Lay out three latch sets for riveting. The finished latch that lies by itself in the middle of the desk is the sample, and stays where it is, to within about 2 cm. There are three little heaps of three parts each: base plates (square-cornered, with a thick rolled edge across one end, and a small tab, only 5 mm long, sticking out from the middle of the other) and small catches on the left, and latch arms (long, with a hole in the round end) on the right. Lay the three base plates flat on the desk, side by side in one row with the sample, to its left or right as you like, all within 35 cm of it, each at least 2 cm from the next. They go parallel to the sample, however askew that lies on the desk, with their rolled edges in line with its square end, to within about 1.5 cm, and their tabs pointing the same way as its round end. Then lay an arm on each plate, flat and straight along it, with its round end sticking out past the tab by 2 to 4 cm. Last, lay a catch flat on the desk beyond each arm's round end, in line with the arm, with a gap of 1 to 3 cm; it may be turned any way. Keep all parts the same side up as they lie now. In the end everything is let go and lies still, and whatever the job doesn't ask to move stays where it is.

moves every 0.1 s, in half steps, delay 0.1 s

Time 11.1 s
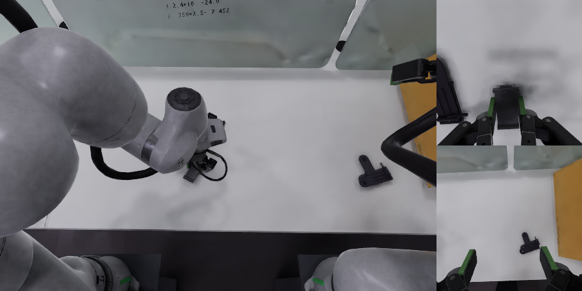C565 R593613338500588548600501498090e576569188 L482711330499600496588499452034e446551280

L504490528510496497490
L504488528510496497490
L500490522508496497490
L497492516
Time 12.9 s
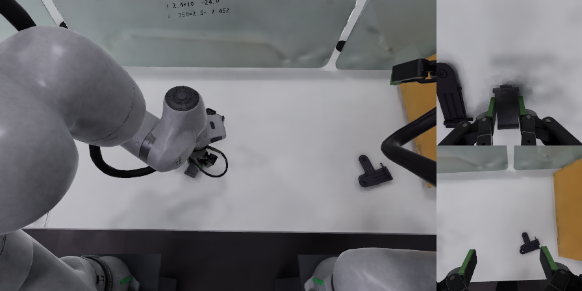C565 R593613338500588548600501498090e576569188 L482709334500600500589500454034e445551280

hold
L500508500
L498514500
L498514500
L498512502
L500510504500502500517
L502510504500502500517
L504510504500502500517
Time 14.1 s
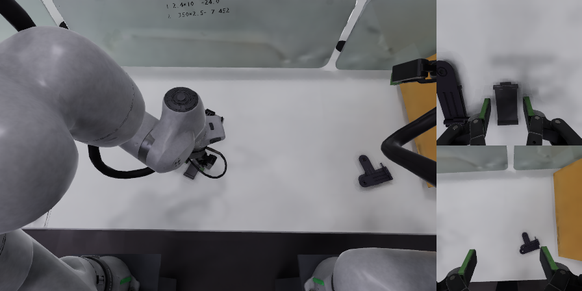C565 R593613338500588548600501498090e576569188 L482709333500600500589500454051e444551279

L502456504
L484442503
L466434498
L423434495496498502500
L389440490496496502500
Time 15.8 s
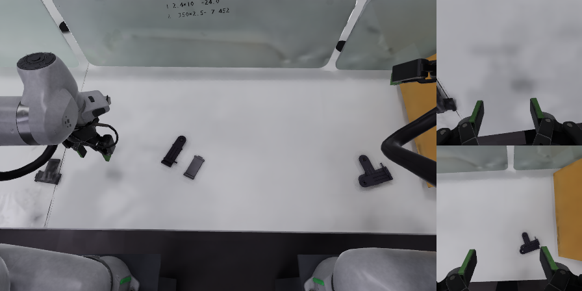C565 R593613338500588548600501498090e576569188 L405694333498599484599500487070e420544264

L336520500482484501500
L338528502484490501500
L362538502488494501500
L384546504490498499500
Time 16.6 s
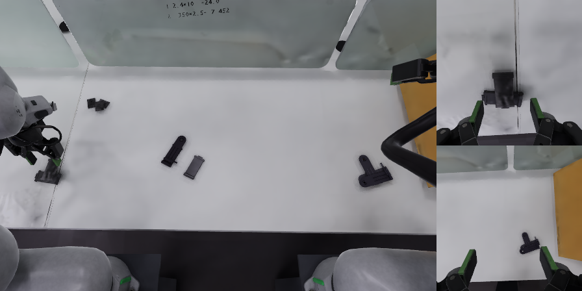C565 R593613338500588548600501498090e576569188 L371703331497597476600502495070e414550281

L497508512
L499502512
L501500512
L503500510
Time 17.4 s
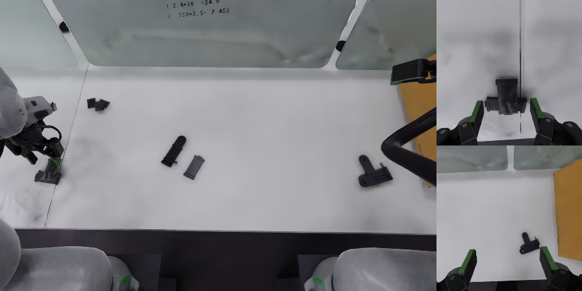C565 R593613338500588548600501498090e576569188 L370705333498597477600501495070e414552284

hold
hold
hold
hold
hold
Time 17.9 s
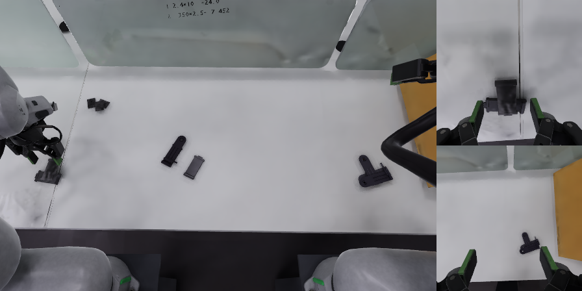C565 R593613338500588548600501498090e576569188 L371705333498597476600500494070e414552285

hold
hold
hold
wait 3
L500512498482500501480
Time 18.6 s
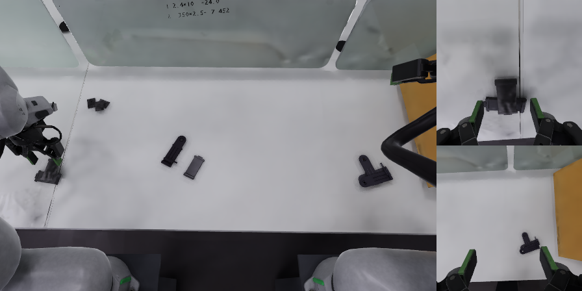C565 R593613338500588548600501498090e576569188 L371705333498597476600500494070e415552286

L500526494466500502480
L498534496470500504482
L492542499480502505493
L492538497488500505500
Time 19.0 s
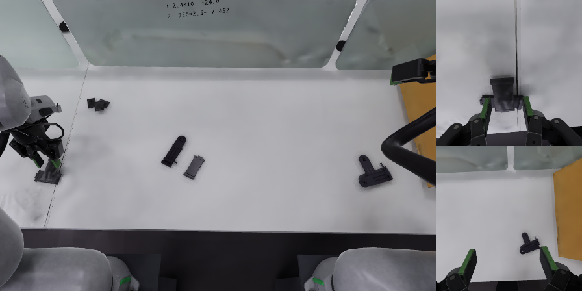C565 R593613338500588548600501498090e576569188 L372707332499593464600499494049e415555290

L494528494494500504500
L496514498
L498508502
L498504504
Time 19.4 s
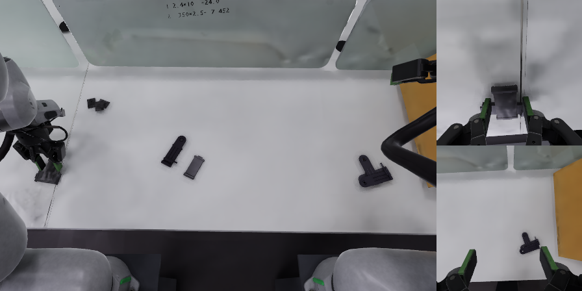C565 R593613338500588548600501498090e576569188 L371710330498592462600499494049e415557294

L498504504
L498504502
L498506502
L498504500
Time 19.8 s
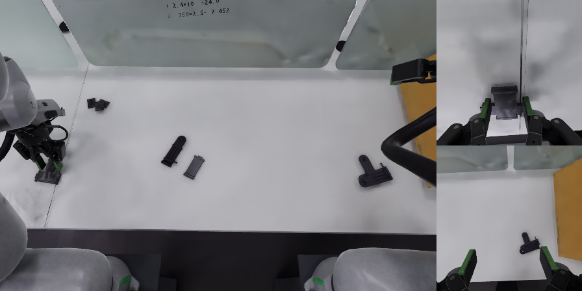C565 R593613338500588548600501498090e576569188 L371710331498592462600500494049e415557294

L496504500
L494504500
L494502500
L496502500
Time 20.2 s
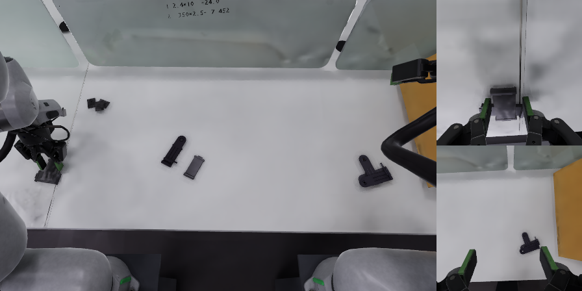C565 R593613338500588548600501498090e576569188 L371710331497592462600501494049e415557295

hold
hold
hold
hold
L500500498500500500460
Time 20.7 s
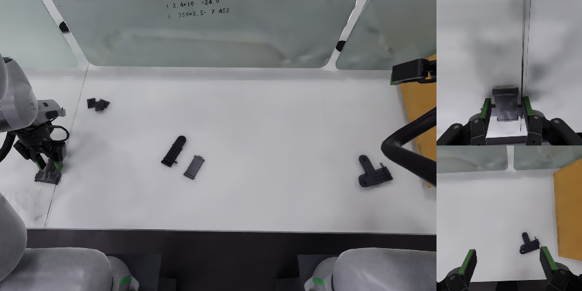C565 R593613338500588548600501498090e576569188 L371710331497593462600501494049e415557295

L500502498500500500460
L500502498500500500460
L500502498500500500464
L500502498500500500466
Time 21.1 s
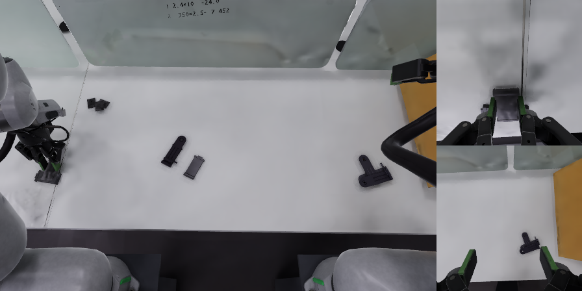C565 R593613338500588548600501498090e576569188 L371710331497593462600501494034e415557295

L500502498500500500466
L500502498500500500466
hold
L500492498
L500482498
L500462498
L500444498
L530428496
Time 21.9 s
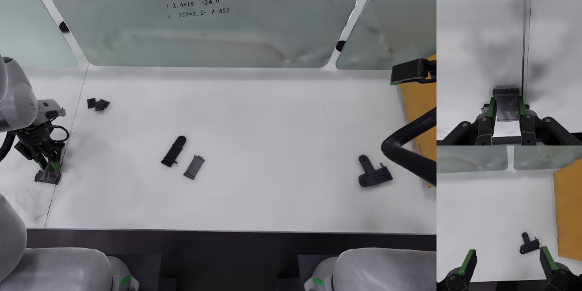C565 R593613338500588548600501498090e576569188 L370709331496593462600502493034e415556293

L562418494
L612422494500520496490
L650432495500542496490
L662446498500568496490
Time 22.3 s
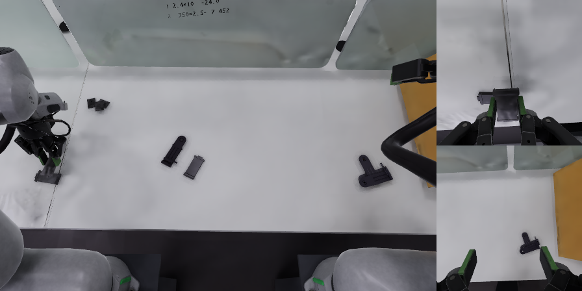C565 R593613338500588548600501498090e576569188 L380701333493593463599502485034e418552286

L656456497502586496490
L630466497502596496490
L610472498504602494490
L596476499504604494490
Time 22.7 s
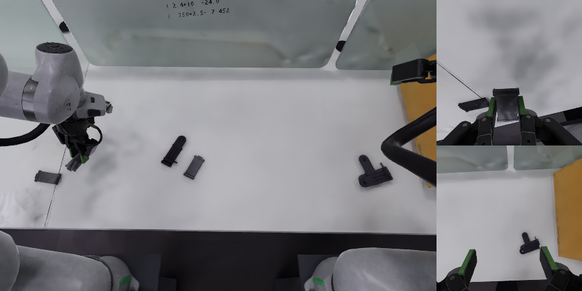C565 R593613338500588548600501498090e576569188 L401698335477593470582502442034e423548277

L590478500501604492490
L590480500501606492490
L588480500501606492490
L588482498499608492490
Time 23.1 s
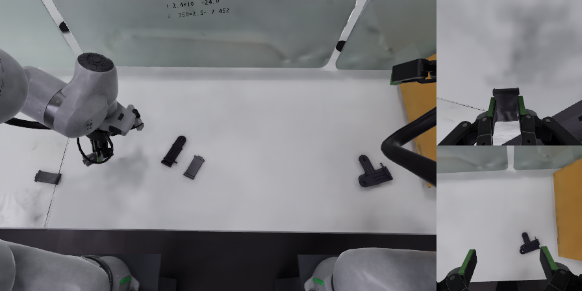C565 R593613338500588548600501498090e576569188 L415697336468594487541501409034e426546271

L588482496500608494490
L588482494498608494490
L590484494498608494490
L590484492498608496490
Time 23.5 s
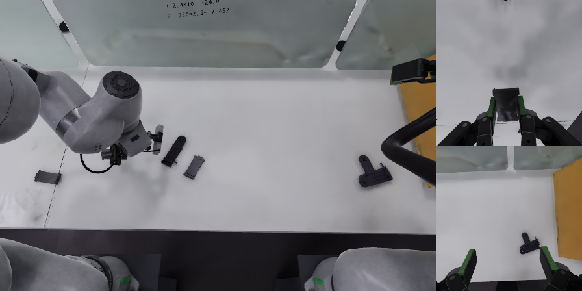C565 R593613338500588548600501498090e576569188 L428697337469595504487500401034e427545266

L587486490498608496490
L587486486498606498490
L585486484498606498490
L585488484498608498490
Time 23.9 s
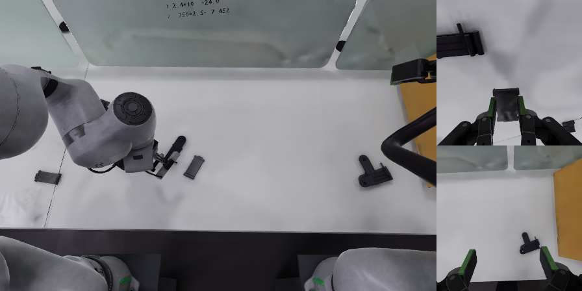C565 R593613338500588548600501498090e576569188 L442698335478596518437500422034e427544263

L585488484498608500490
L585490482498608500490
L587492482498608502490
L591496479498608502490
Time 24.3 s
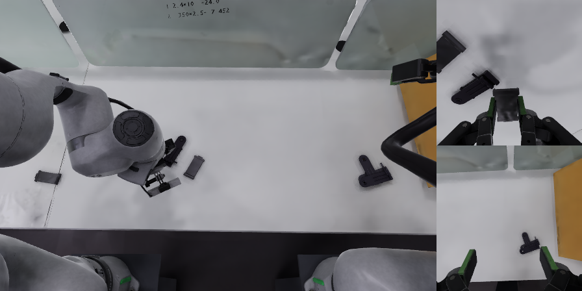C565 R593613338500588548600501498090e576569188 L456697332492597525406501467034e428544263

L593500477498608502490
L610510474498606502490
L626516469498606504490
L646528469498586504490
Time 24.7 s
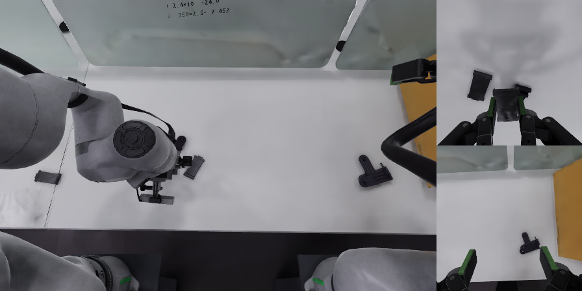C565 R593613338500588548600501498090e576569188 L471698326507597524402502520034e431545266

L661536476500566504490
L645548488500540504490
L624556499500522504490
L581552510502508504490
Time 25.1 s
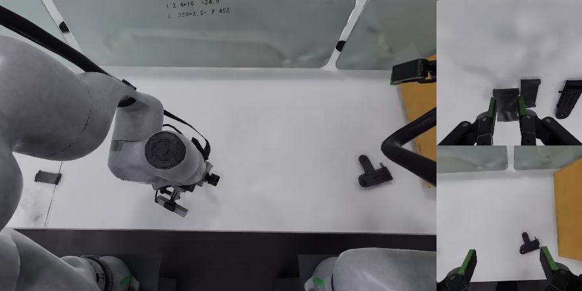C565 R593613338500588548600501498090e576569188 L492703320513597520411502546034e439548274

L547544519
L522528525
L510514529504498504490
L504502530506498504490
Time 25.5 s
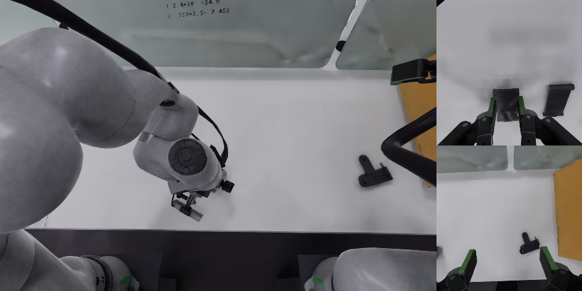C565 R593613338500588548600501498090e576569188 L497709319512598518412502547034e446552280

L504496526506498502490
L504494524506500502490
L504494522506500502490
L505496518
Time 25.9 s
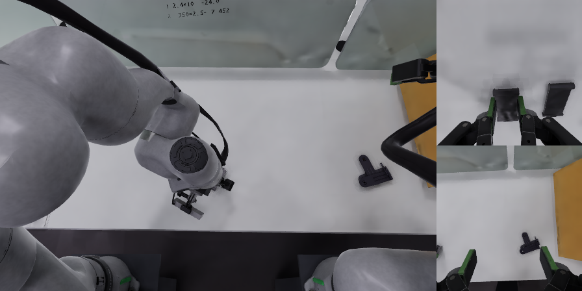C565 R593613338500588548600501498090e576569188 L497709321512597519412502547034e447552281

L503498512
L500500506
hold
L496502500
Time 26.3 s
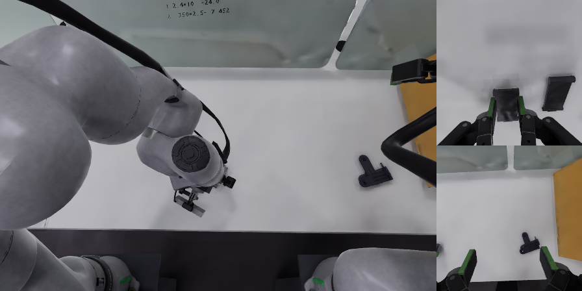C565 R593613338500588548600501498090e576569188 L498708322512597521412501547034e447552281

hold
hold
hold
hold
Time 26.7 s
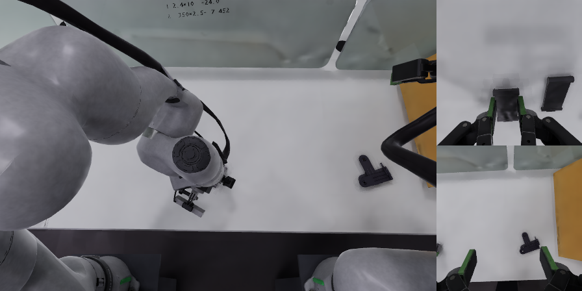C565 R593613338500588548600501498090e576569188 L497708322512597521412500547034e447553281

hold
L498506498
L496510496
L496514498
L500514500
L504510500
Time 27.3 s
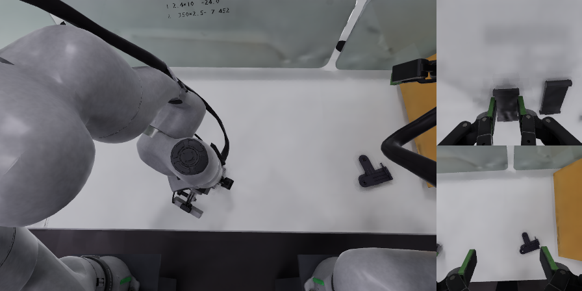C565 R593613338500588548600501498090e576569188 L496710322511597522412500547034e448553282

L506506500
L506502500
L506500498
L504500498500500500517
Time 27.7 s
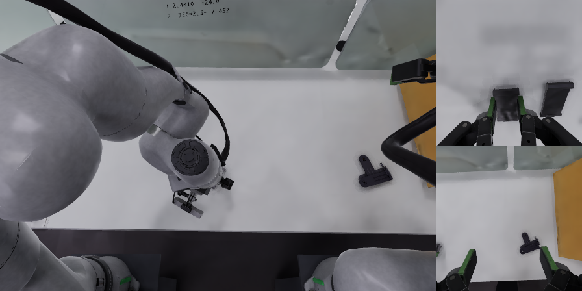C565 R593613338500588548600501498090e576569188 L496711322511597522412500547034e449554282

L504498498498500500517
L504498498498500500517
L502498498498500500510
L498490498
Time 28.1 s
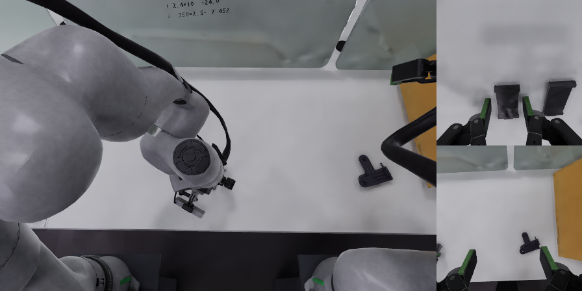C565 R593613338500588548600501498090e576569188 L497710322511597521412500547051e449554282

L496484496
L496466494
L495448492
L479438493
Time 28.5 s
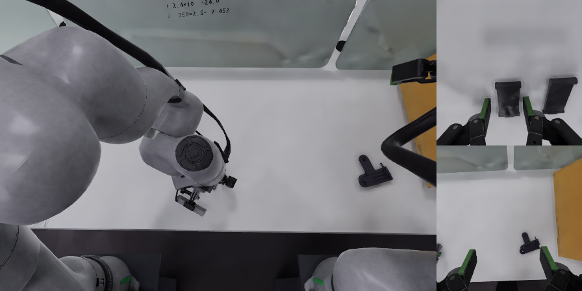C565 R593613338500588548600501498090e576569188 L499709323511597520411501546051e447552280

L460436495
L408438507504496502500
L371440515504490504500
R504510498 L336448532502472504506
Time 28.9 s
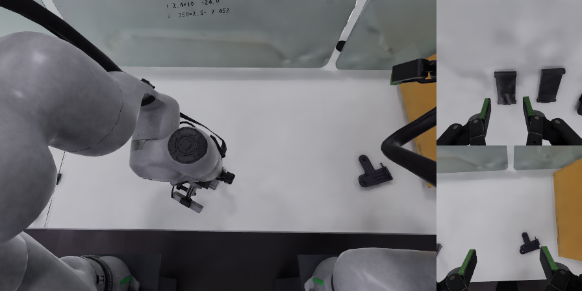C565 R593613338500588548600501498090e576569188 L492702324512597520411501545051e440548273

R506520496 L320452541500456504506
R515546489490506501500 L313458549498434504508
R525570482484510501500 L315464553496420502500
R538602475466528502500 L321470551496408502506
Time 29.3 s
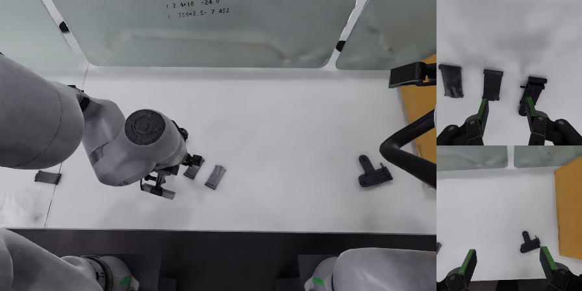C565 R594617336500589545600502497090e575568190 L466697333504598521401500516059e431545265

R550622468450544504500 L323476547494402500500
R552632466438560508500 L326482533494396500506
R552634470435572511500 L327486522494394498500
R554636474443580514493 L328488504494392498506
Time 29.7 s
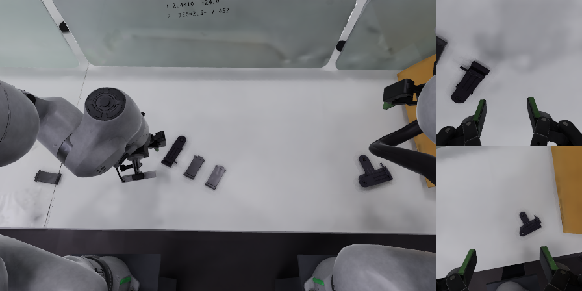C565 R599636331503597522596503472090e571560200 L440695340494598517406500466065e425544261

R554636476451588518493 L329490490496392498500
R552644476467594514491 L329494470496390496500
R553650478483598509500 L330496456496390496500
R549658478492600505494 L329500442496398496500
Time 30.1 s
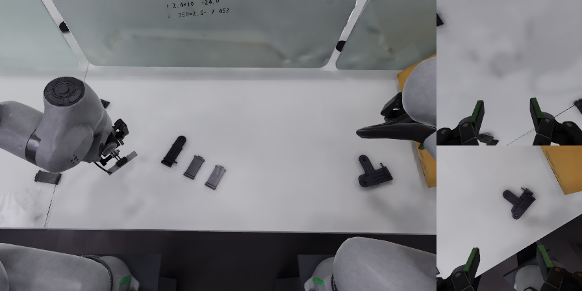C565 R608657326501600501574500433080e570549219 L414695338488599509438500422069e420544260

R544666471496600502500 L331504432498406496500
R540666469498584502494 L333510432498426496500
R538664469498570502500 L335518432498444496500
R530648476498546502493 L354532444498466498500
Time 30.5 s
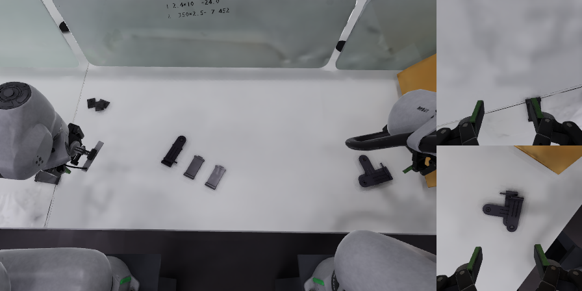C565 R615681322501600501539500408073e573544238 L388697328488599503475500403069e416544259

R523632480498528502500 L369542463500482498500
R513602489498516502500 L407548485500492500500
R510578493498510502500 L433552495
R506548498498508500500 L462542501
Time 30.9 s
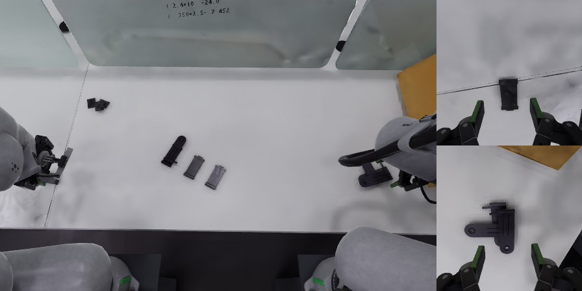C565 R617698319500600500530500405070e581543255 L373701323489599502483500401069e413545264

R506524502500506500500 L476528502
R506508504 L484514503
R506500506 L488506505
R506498504 L492502505
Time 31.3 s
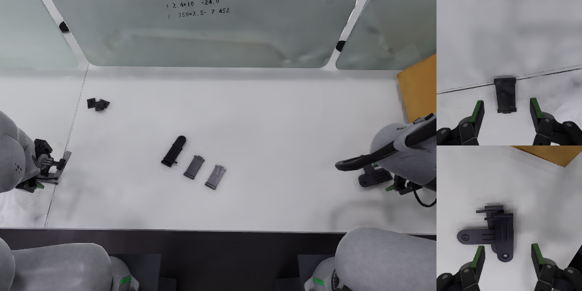C565 R617701319500600499529499404070e585544260 L371705323488599501483499401069e412547271

R506498504 L494500504
R504498502 L494502502
L494502500
L496502498
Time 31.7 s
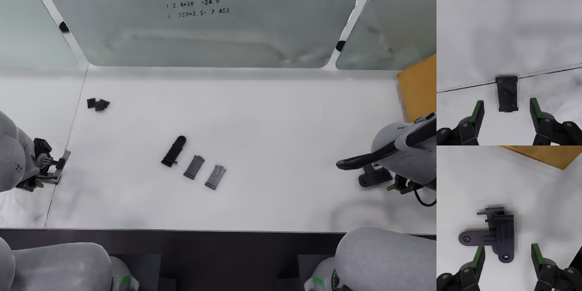C565 R618701319500600500528500404070e585544260 L371705324488599502483500401069e412547271

hold
hold
hold
hold
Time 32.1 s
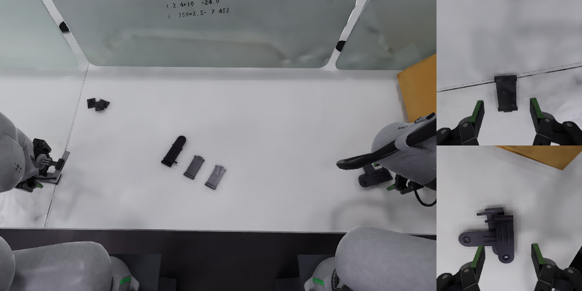C565 R618701319500600500527500404070e585544261 L370705324488599502483500401069e412547272

R496518504500500500478 L500512500500500500480
R493536509500500500477 L498526498500500500480
R494544506500500502480 L498534498500500500483
R494546502498500502490 L496538496498500500494
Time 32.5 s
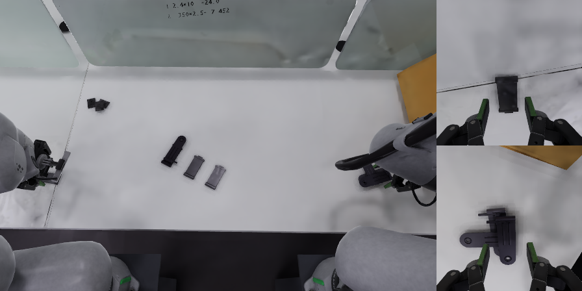C565 R618703320501600501527501404048e586545263 L370707324488599502483500401049e411548274

R498536502 L496530498
R500526502 L494522500
R500514504 L496512502
R500508504 L496506502
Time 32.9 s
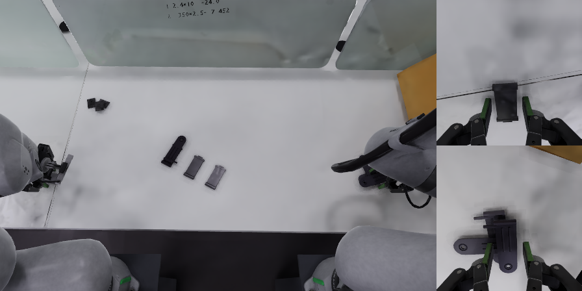C565 R617707320500600500526500403047e589546269 L370711323488599501483499401049e410550279

R500504502
hold
hold
hold
L500500500502500500460
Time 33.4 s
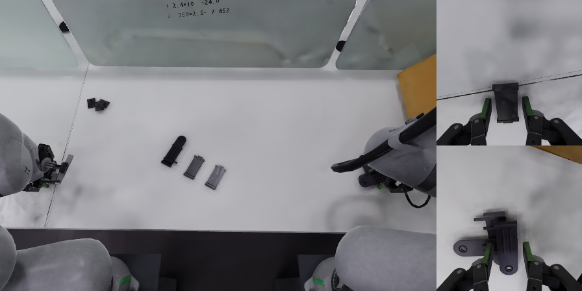C565 R617708320500600500526500403047e589546270 L370711324488599501483499401049e410550280

R500504502 L500500500502500500460
R500504502500498500460 L500500498500500500460
R500502502500498500460 L502500498500500500464
R500502500500500500460 L502500498500500500466
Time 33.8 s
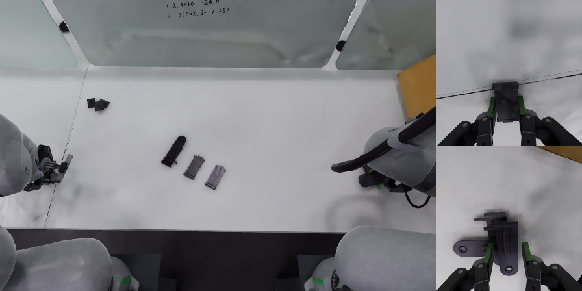C565 R617708320500600500527500404034e589547270 L369711324488599502483500401034e410550280

R500500500500500500465 L502500498500500500466
R500500498500500500470 L502500498500500500466
R500500498500500500470 L502500498
R500500498500500500470
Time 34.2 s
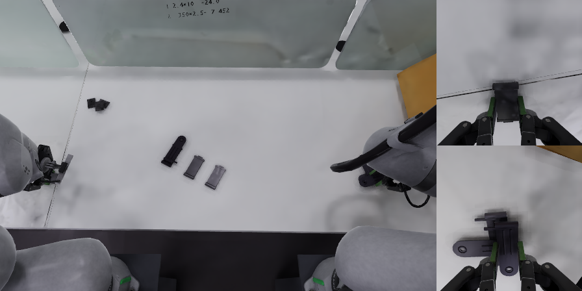C565 R617708321500600500527500404030e590547270 L369711324488599502483500401034e410550280

L502500498
L502500498
hold
hold
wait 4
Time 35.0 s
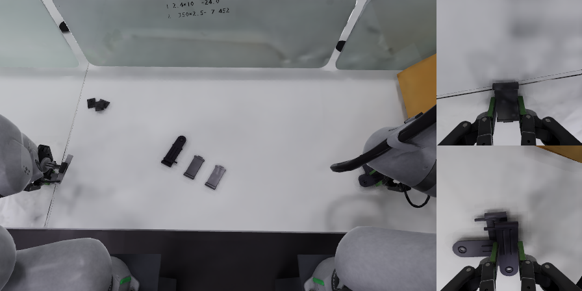C565 R617708321500600500527500404030e590547270 L370711324488599502483500401034e410550280

hold
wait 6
L502492498
L502482498
L502462498
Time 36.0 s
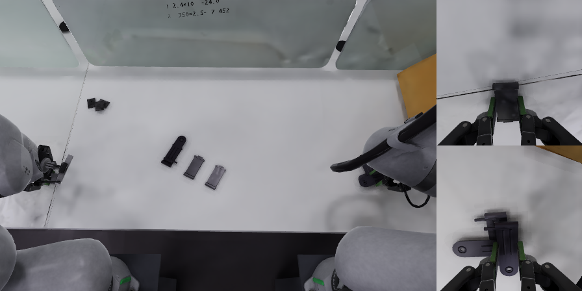C565 R617708321500600500527500404030e590547270 L370711323488599502483500401034e410550279

L500444502
L527430508
L555424510
L601430517
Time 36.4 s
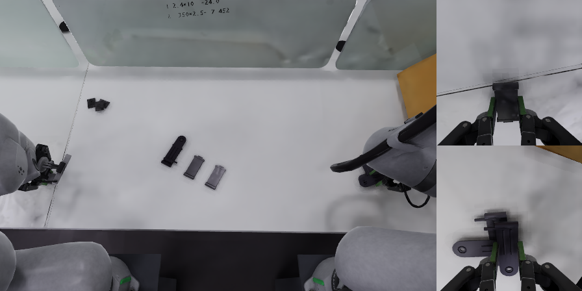C565 R617708321500600500527500404030e590547270 L372706323488599501481499402034e412547272

L634438521
L657450531
L665458540
L664464548
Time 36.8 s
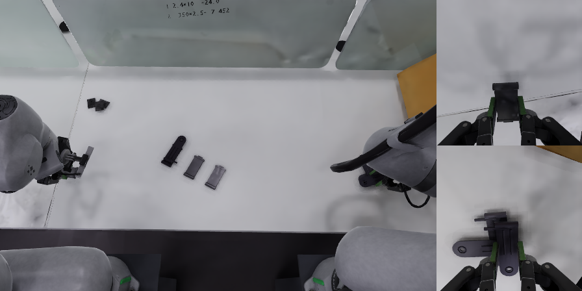C565 R617708320500600500527500404030e590547270 L394700326489599502481500402034e416544261

L662470553
L662476553500508502490
L662480553500522502490
L658484545500548502490
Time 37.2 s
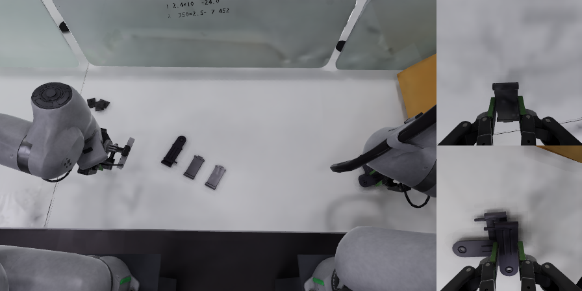C565 R617708320500600500527500404030e590547270 L420698332489599503475500403034e422543259

L655488537500568502490
L646494524498584502490
L639496514498592502490
L639500504498596500490
